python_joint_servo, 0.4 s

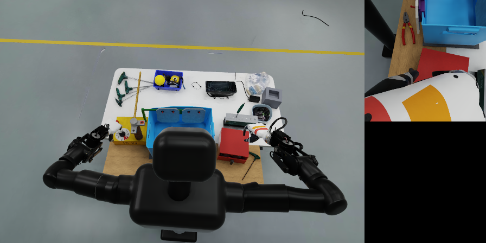R joints 68 -91 1 112 -69 8 1, 340 -311 270, -6 60 -80, 99 11 0, 20, tips -40 129 184, -44 173 202, -47 126 145, -65 132 133, -87 137 128. L joints -20 58 -42 -86 126 -11 -2, 392 390 112, -3 -8 -100, 93 -35 0, 71, tips 34 88 195, 36 189 206, 41 119 149, 61 124 139, 84 127 136. Camera -169 -10 1284, 50 2 -87, 6 -100 2
right.servo_j([1.180, -1.580, 0.025, 1.957, -1.196, 0.145, 0.024])
right.gripper.move(0.020)
right.move_thumb(-0.040, 0.129, 0.184)
right.move_index(-0.044, 0.173, 0.202)
right.move_middle(-0.047, 0.126, 0.145)
right.move_ring(-0.065, 0.132, 0.133)
right.move_little(-0.087, 0.137, 0.128)
left.servo_j([-0.357, 1.012, -0.740, -1.495, 2.201, -0.197, -0.026])
left.gripper.move(0.071)
left.move_thumb(0.034, 0.088, 0.195)
left.move_index(0.036, 0.189, 0.206)
left.move_middle(0.041, 0.119, 0.149)
left.move_ring(0.061, 0.124, 0.139)
left.move_little(0.084, 0.127, 0.136)

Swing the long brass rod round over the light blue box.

right.gripper.move(0.027)
right.move_thumb(-0.040, 0.130, 0.184)
right.move_index(-0.044, 0.172, 0.202)
left.servo_j([-0.379, 0.964, -0.701, -1.437, 2.304, -0.167, -0.004])
left.gripper.move(0.080)
